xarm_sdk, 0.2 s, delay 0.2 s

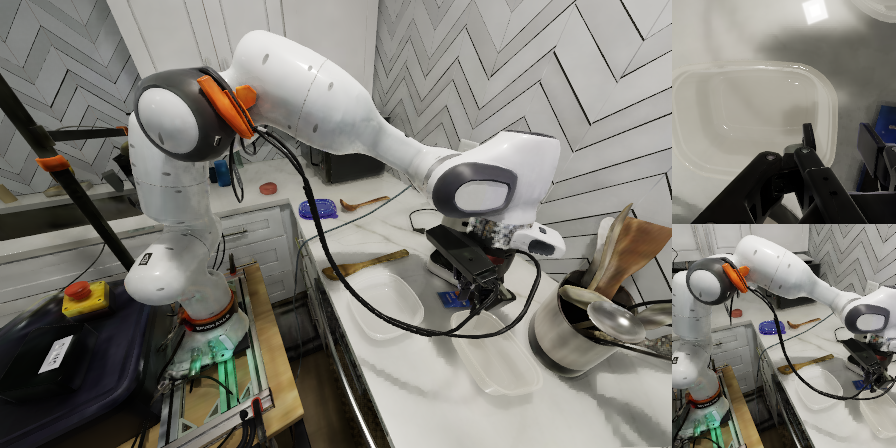R 529 -367 95, -7 -13 -99, 32 94 -15, 36. Camera 149 -485 508, 37 73 -58, 89 -46 -2
arm.set_servo_cartesian([528.7, -367.3, 94.7, -171.5, -1.6, 160.8])
arm.set_gripper_position(352)

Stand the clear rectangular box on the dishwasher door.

arm.set_servo_cartesian([532.7, -369.4, 57.3, -171.3, -0.4, 161.2])
arm.set_gripper_position(351)
